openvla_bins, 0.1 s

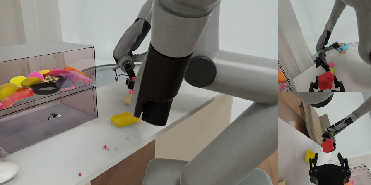R -20 -48 914, 19 41 -89, -36 -82 -45, 69. L 1 -32 849, -17 -26 95, 96 19 22, 51. Camera 380, 0 -94 -33

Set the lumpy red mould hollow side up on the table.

127 129 131 137 138 123 255 129 131 127 121 135 138 148
